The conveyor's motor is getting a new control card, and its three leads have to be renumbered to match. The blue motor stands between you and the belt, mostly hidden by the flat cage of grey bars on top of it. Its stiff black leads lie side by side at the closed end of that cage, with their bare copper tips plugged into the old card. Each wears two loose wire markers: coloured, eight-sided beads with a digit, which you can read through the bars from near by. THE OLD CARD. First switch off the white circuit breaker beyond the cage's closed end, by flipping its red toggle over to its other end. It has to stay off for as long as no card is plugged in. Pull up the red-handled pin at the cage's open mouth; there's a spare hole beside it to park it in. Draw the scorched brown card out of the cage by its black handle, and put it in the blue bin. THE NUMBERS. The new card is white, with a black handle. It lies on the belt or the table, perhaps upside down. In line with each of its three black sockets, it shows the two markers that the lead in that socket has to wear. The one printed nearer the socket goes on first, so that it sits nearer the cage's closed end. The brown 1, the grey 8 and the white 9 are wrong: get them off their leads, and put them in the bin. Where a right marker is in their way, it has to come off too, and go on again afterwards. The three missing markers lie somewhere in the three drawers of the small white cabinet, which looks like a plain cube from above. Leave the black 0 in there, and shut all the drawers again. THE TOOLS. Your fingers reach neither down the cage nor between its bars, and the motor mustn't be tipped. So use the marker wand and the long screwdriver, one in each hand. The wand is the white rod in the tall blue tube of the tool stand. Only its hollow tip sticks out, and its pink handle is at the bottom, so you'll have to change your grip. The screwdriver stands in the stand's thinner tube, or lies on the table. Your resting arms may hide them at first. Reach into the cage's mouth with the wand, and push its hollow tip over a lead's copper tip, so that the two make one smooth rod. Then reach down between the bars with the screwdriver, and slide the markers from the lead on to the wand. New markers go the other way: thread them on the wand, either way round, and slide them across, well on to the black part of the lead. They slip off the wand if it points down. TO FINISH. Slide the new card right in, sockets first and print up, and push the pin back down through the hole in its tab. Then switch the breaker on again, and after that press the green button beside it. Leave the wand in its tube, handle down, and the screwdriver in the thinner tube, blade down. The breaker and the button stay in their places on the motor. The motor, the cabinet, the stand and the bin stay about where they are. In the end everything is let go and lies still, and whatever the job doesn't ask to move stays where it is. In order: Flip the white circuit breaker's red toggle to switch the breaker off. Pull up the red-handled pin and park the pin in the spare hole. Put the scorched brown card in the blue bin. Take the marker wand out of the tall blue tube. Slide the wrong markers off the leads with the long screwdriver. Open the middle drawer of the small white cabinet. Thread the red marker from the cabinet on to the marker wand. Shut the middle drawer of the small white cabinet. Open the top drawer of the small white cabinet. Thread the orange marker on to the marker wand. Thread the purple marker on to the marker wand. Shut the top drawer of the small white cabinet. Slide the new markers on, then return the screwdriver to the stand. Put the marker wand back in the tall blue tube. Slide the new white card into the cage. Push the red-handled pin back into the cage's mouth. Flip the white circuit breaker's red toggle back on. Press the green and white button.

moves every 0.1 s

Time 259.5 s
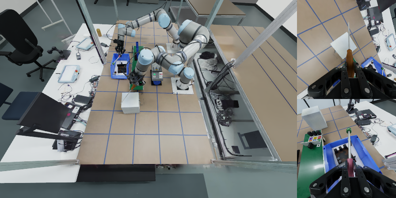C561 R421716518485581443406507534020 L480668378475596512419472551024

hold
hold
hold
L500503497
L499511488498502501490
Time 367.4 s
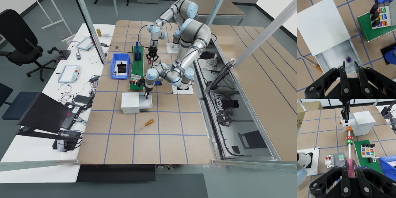C561 R516693464493587451401500515020 L505714380493600503538500593034

L500511500
L500515500
L500516500500501500500
L500516500
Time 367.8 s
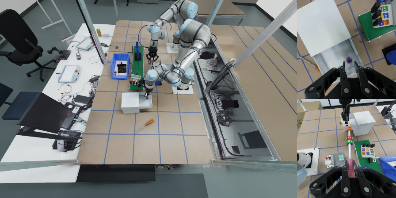C561 R516693464493587451401500515020 L505717380492600503538500593034

L500513500
L500513500
L500512500
L500512500
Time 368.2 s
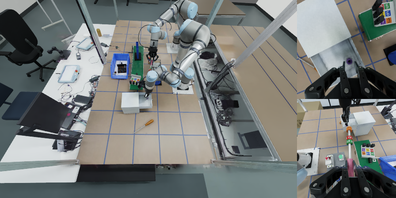C561 R516693464493587451401500515020 L505719380492600503538501592034

L500512500
L500509500
L500509500
L500508501
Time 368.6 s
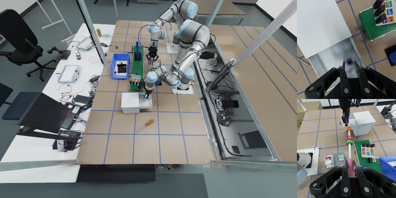C561 R516693464493587451401500515020 L505722380492600503538501592034

L500508501
L500508501
L500508501
L500508500
